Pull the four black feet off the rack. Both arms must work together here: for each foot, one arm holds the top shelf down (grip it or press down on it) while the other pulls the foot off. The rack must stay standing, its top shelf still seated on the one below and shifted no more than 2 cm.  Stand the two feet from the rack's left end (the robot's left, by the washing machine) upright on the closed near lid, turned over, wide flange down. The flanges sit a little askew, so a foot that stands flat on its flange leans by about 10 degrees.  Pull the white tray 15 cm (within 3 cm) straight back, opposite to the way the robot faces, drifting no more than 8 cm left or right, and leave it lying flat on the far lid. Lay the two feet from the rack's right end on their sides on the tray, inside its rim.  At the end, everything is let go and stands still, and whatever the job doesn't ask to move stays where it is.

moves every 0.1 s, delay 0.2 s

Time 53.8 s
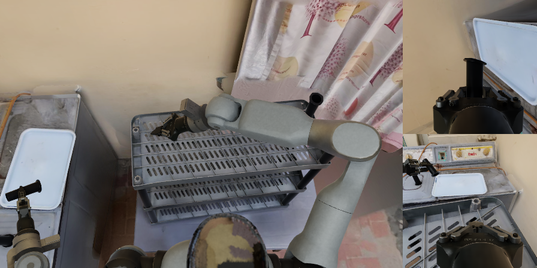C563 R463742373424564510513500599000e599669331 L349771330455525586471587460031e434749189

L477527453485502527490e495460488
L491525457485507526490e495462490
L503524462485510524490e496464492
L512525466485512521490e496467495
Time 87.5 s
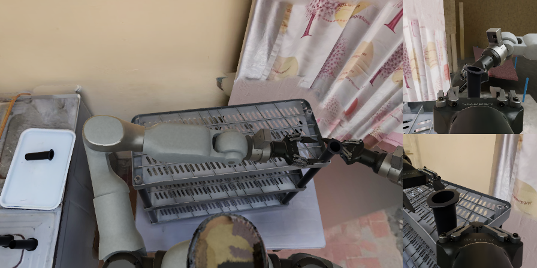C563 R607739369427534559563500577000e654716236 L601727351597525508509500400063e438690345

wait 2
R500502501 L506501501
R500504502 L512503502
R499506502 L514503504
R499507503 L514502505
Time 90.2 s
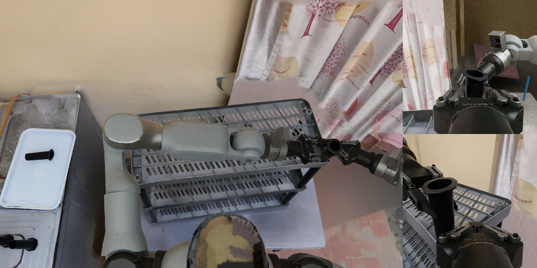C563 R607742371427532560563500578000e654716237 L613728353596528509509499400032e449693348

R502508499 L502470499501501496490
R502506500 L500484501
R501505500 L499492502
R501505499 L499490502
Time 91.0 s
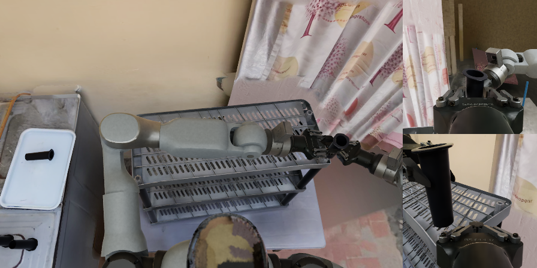C563 R607743371427533560563500578000e654716237 L613717352597525508508500400032e449691347

R501483501 L498489503
R500486501 L499492503
R500492501 L499496502
R500496500 L499498501
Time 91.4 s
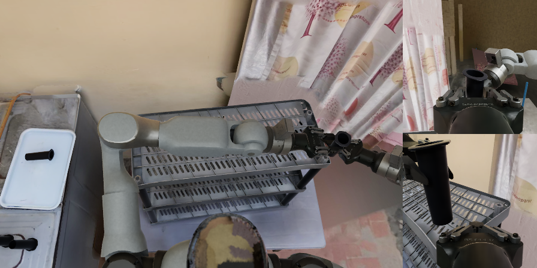C563 R607740370427534559563501577000e654716237 L613714352597524508508500400032e448690347

R500496500 L499498501e499505501
R500496500 Le499505501
R500496500 L499500502
R500496501 L499500502
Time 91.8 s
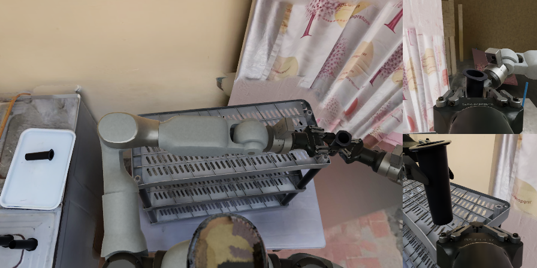C563 R607739370427534559563501577000e654716237 L613713352597524508508500400032e448690347

R500497501 L499499502
L499499502
L499499502
hold
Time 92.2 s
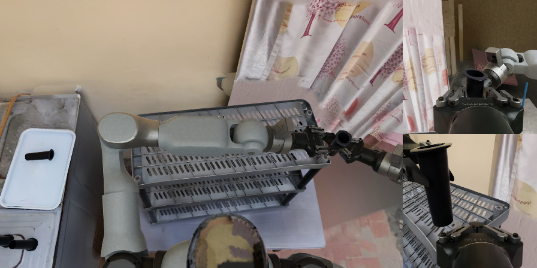C563 R607739370427534559563501577000e654716237 L613713352597524508508500400032e448690347

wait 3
L498501502501500501490e498497499
L489504509506501503490e492489496
L477507518514502506490e482477491
L462511529519503510490e473466484
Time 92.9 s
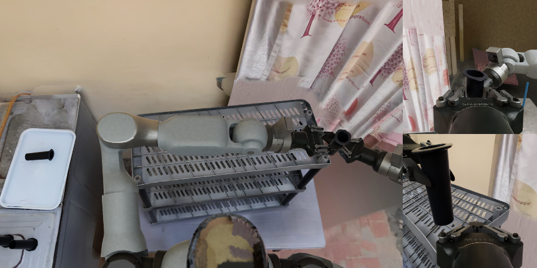C563 R607738370427534559563501577000e654716237 L612713353596525508508502400032e446689346

L447513536522503514490e467458477
L430514547525502518490e461454469
L413514552525502522490e457454460
L395512557523499525490e454457452
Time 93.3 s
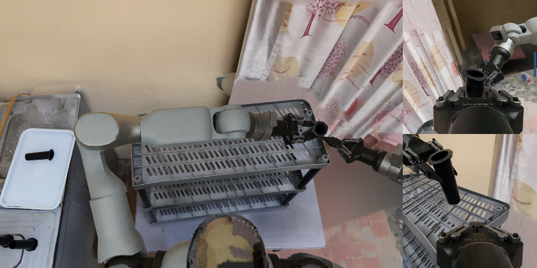C563 R607738370427534559563500577000e654716237 L593717365592538513500531405032e435675338

L378507557520496527490e452463446
L365503550516494527490e453471441
L358498542512491526490e454480439
L357497529508489525490e458489441
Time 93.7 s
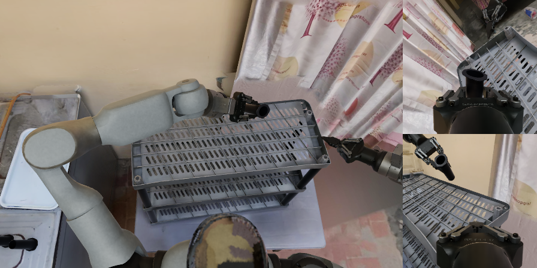C563 R607738370427534559563500577000e654716237 L547721387572563530484556419032e417659318

L363497515504488522490e462497444
L375498503501488518490e467504450
L392500495499489515490e472508458
L414502491498491511490e478510467
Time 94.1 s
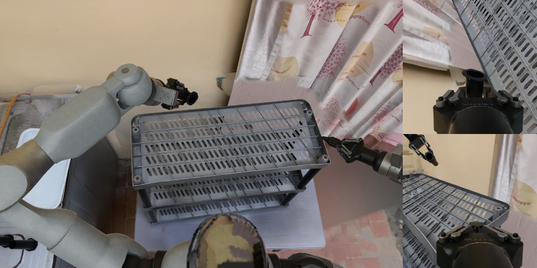C563 R607738370427534559563500577000e654716237 L489720397540580545475557421032e401655295

L439503490498493507490e485509476
L465503492499496504490e491506486
L488502496e497502495
L498501498
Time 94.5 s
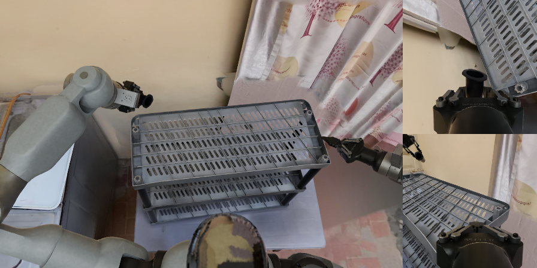C563 R607738370427534559563500577000e654716237 L456721393523585547477552418032e392659282

hold
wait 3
L485509505498497501490e499502502
L445533516495491502490e492514504
L393568522491484505490e482530506
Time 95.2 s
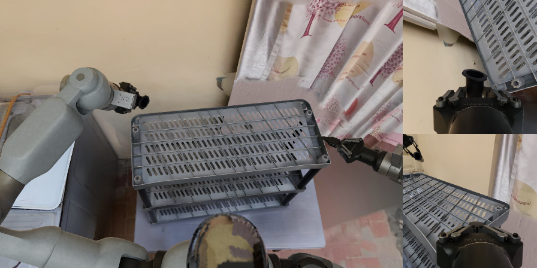C563 R607738370427534559563500577000e654716237 L454721393521586547477551417032e391660281

L350605509485478508490e476542505
L403572499490486505490e485527503
L394584475486486507490e485530500
L359610446480484513490e482540497
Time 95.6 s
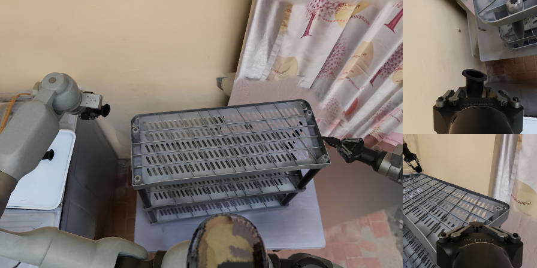C563 R607738370427534559563500577000e654716237 L412750397505593537492537408032e385671282

L395592448483485508490e486532497
L417573439484490508490e490526495
L411568429483492510490e491526494
L439557438486492505490e493521495
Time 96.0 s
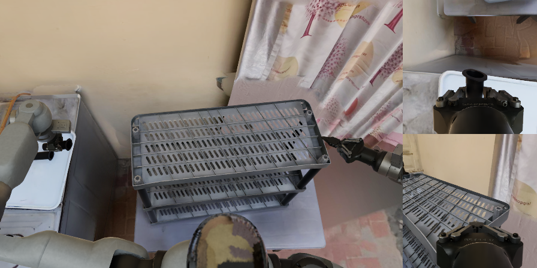C563 R607738370427534559563500577000e654716237 L369785378487598515506516401032e379684281

L472523469493496503490e497509497
L487505492498499502490e499503500
L494506493
hold
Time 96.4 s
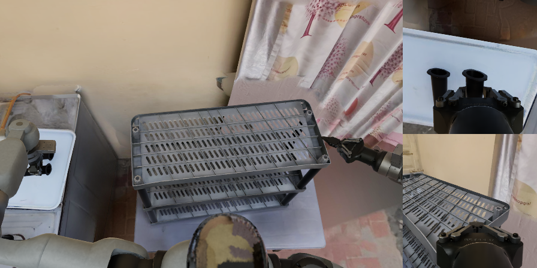C563 R607738370427534559563500577000e654716237 L348802358479598498513501401032e377690280

hold
hold
R504498498500500499540 L500503501
R508495497500500499540 L500506502
R511493497501500500540 L501507502
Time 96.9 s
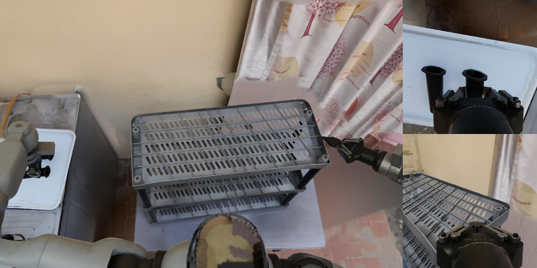C563 R607738370427534559563500578004e654716237 L347803357479598497513500401032e377691280

R512494497501501500536 L500506502500501501490
R513495497500501500523 L500507502
R512494497500500500512 L500509502
R512494498 L500508501
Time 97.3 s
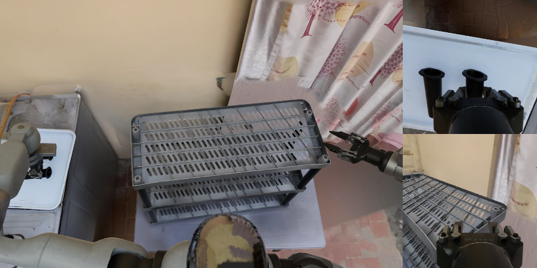C563 R611736369427534559563500578056e654716236 L347807358479598497513500401032e377691281

R511494498 L500505502
R511494498 L500505501501500500528
R511494497 L500504500501500500528
R511494497 L501503498500500499524
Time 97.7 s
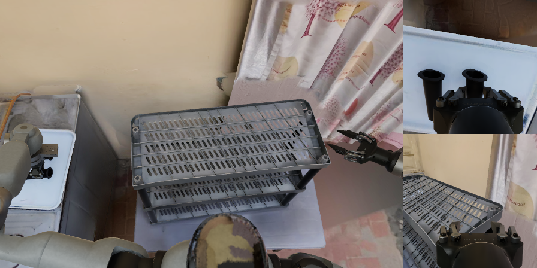C563 R615733368427534559563500578063e654717236 L347808358478597497512500401033e377691283

R511494497 L500500500500500500508
R512494498 L500500501
R512494498
R511494498 L500494501500500500505
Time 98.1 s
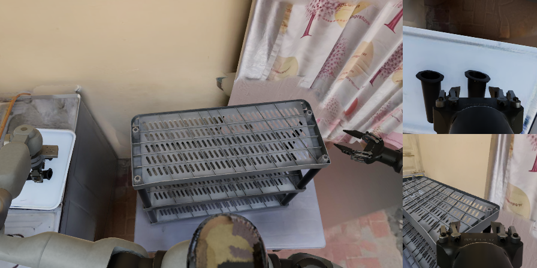C563 R619731367427534559563500578063e654717236 L347810358478598498512500401058e377692282

R511494497 L500488502500500500505
R511494497 L500487501
R511494498 L500487500
R506496499 L500487500
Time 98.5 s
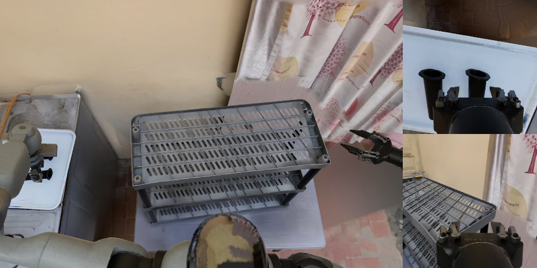C563 R623728366427534559563500578063e654717237 L347807358478598498513500401063e377691282

R503499500 L501488500
L501488500
L500487500
L500487500
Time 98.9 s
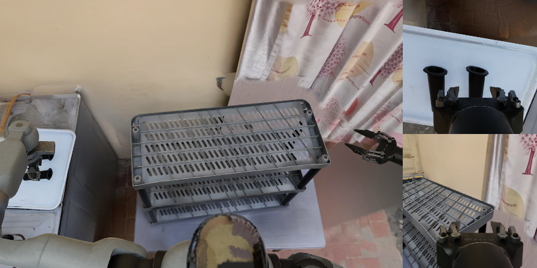C563 R626727365427534559563500578063e654717237 L347802358479598498513500401063e377690280

L500487500e503488500
L500492500e504487502
L499492501
L500492500
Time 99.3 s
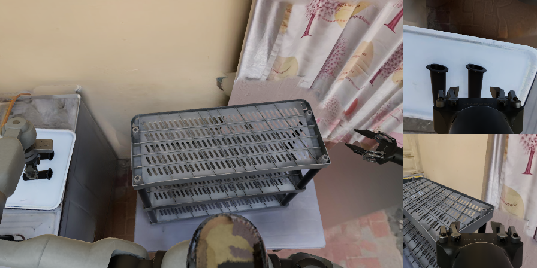C563 R626727365427534559563500578063e654717237 L348797358479598497513500401063e377688279

L501491500
L501492500
L501493499e504489502
L500493500e505487503
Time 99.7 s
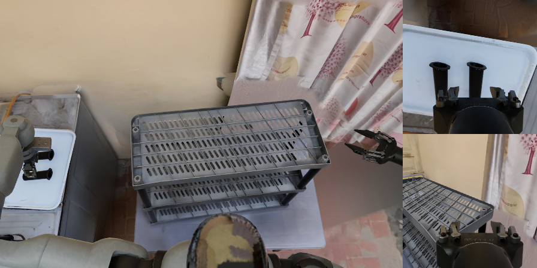C563 R626727365427534559563500578063e654717237 L347794358478598498513500401063e378685279

L499494501
L500495500
L500494500
L500494500
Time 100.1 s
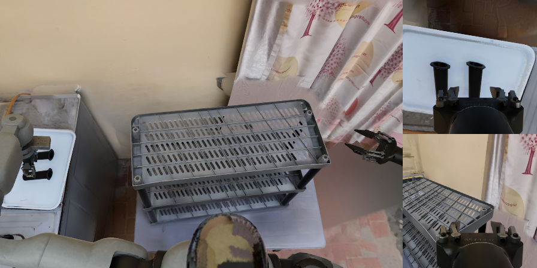C563 R626727365427534559563500578063e654717237 L347792358478598497513500401063e379682279

L501494500
L500494500e505489503
L500496500e505489504
L499496500
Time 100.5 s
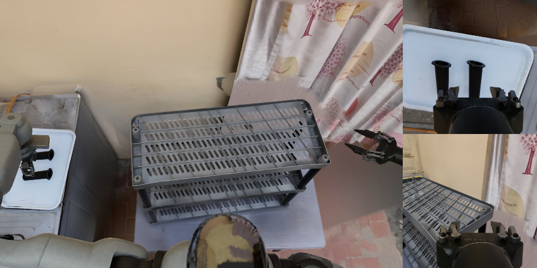C563 R626727365427534559563500578063e654717237 L348790358479598498513500401063e379681279

L500497499
L500494500
Re500495498 L501494500
Re500495498 L501494500
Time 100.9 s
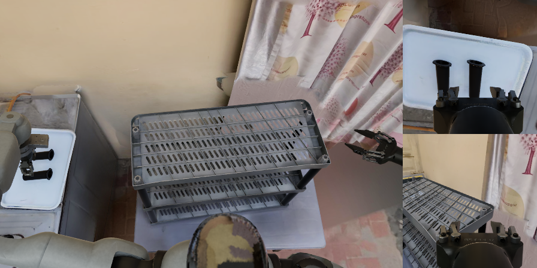C563 R626727365427534559563500578063e654717237 L347789358478598498513500401063e381678280

L501496500e504491503
L500498500e504492503
hold
hold
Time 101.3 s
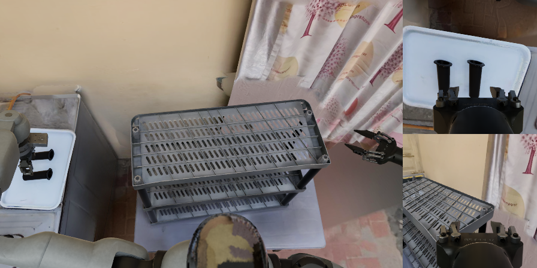C563 R626727365427534559563500578063e654716237 L348787358479598498513500401063e381677280

hold
hold
hold
hold
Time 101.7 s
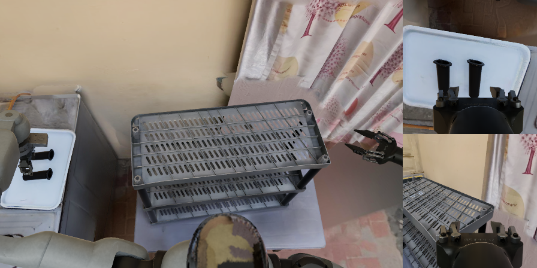C563 R626727365427534559563500578063e654715237 L348787358478598497512500401063e382676280

hold
hold
hold
hold
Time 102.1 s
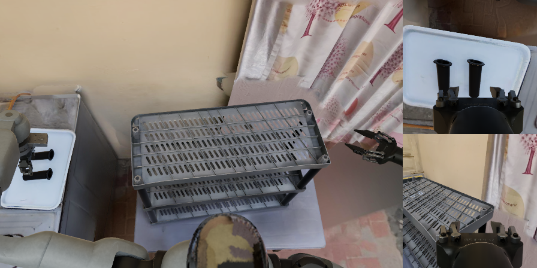C563 R626727365427534559563500578063e654715237 L347787358478598497512500401063e382676280

hold
hold
hold
hold
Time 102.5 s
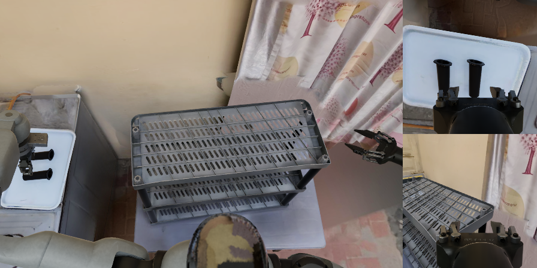C563 R626727365427534559563500578063e654715237 L347787358478598497512500401063e382676280

done
